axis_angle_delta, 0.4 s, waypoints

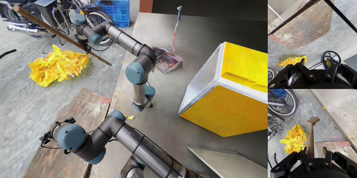R 613 -434 652, 36 -18 -92, -77 50 -40, 68. L 492 213 662, 73 -12 -67, 42 85 32, 87. Camera 63 264 1239, 8 -53 -85, -99 -16 0

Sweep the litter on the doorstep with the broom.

right position: 0.4 1.5 2.8; rotation: 0.60 -0.40 -0.69 7.2; gripper: 2.8
left position: 0.8 -1.0 0.2; rotation: 0.40 -0.63 -0.67 2.6
